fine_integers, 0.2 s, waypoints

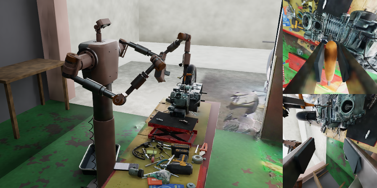R 497 37 534, 5 78 -63, 1 -63 -78, 47. L 603 277 506, 1 -28 -96, -29 92 -27, 19. Camera 935 -1683 1049, -32 88 -34, 94 34 0
49657,3704,53369,-22470,134,-612,4693,60295,27707,50554,4529,-30484,4388,1905

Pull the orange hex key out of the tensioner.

49681,3747,53074,-22489,209,-478,4737,60195,27887,51252,4485,-30496,4398,510
